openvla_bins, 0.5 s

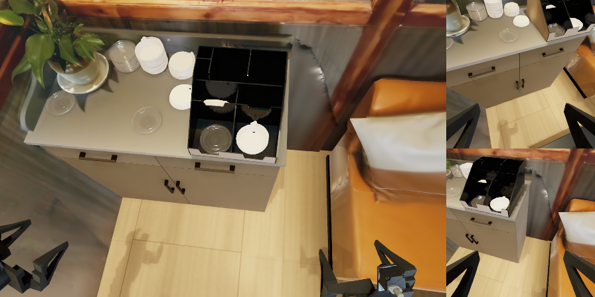R 228 186 512, -11 -64 76, 99 -16 0, 99. L -366 179 584, 40 -46 79, 90 38 -23, 99. Base. Camera 773, -7 -40 -92

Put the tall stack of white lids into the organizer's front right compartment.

128 128 128 128 128 128 253 128 128 128 128 128 128 253 147 125 128
